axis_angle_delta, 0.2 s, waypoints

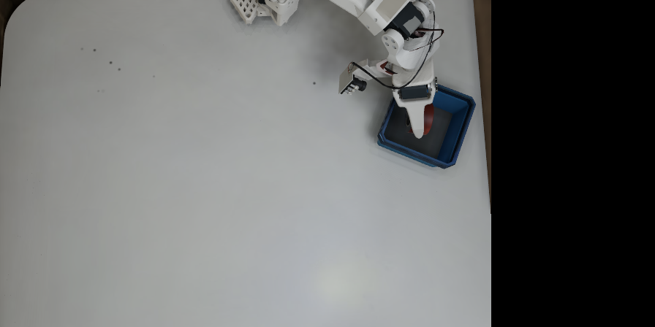R 201 195 97, 34 34 -88, -94 17 -30, 43. Camera 385 -35 723, -19 -1 -98, 3 100 -1

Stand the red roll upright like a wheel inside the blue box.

position: -0.8 1.3 0.0; rotation: 0.25 0.64 -0.72 5.5; gripper: 3.0
